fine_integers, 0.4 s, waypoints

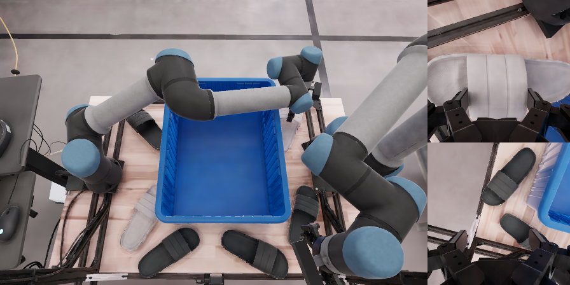R -379 -201 324, 0 0 -100, 99 17 0, 85. L 183 -353 65, -30 7 -95, -85 44 30, 74. Camera -362 52 1049, 41 -5 -91, -11 -99 0
-37918,-20101,32353,20199,24043,30,8496,18268,-35284,6507,15242,-24752,-3255,7361

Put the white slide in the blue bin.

-37919,-20100,32356,20184,24061,28,8497,14173,-33352,20674,17786,-22709,-1965,4277
